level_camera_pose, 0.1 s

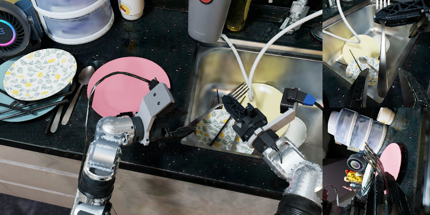R 139 486 346, -49 9 87, 40 90 14, 3. L 57 516 311, 89 31 33, 35 0 -94, 40. Camera 618, 0 83 56, 100 0 0
R535621337451509587540590514003 L514629328589531533535500406040

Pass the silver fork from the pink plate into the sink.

R534621336451508587540591514000
